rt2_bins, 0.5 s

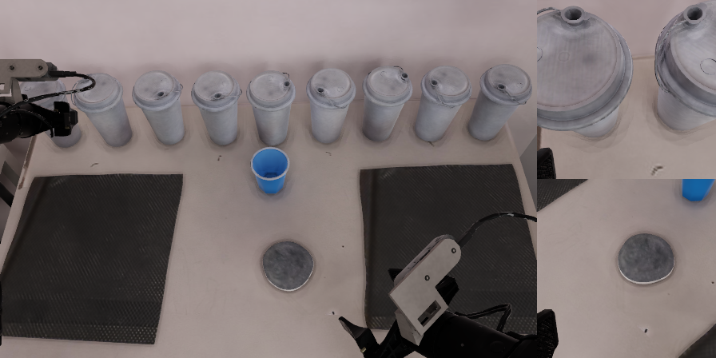R 195 -133 205, 57 51 -64, 67 -75 -1, 93. L 545 389 164, 65 -8 -76, -8 -100 4, 93. Camera -2 -14 848, 52 2 -86, -1 -100 -3

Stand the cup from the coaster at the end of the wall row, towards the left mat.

0 128 128 128 128 128 128 0 120 121 122 127 108 121 1
